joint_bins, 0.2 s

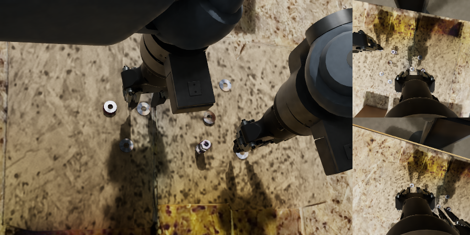R joints -139 -57 82 117 -19 17 -55, 323 -99 30, 0 0 -100, -22 97 0, 25. L joints 142 64 -88 -102 4 -8 60, 397 59 24, 0 -1 -100, -11 99 -1, 31. Camera 148 199 700, 31 -26 -91, -9 -97 25

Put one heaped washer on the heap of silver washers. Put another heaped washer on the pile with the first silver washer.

128 130 127 128 126 129 129 63 128 129 127 129 127 129 128 78
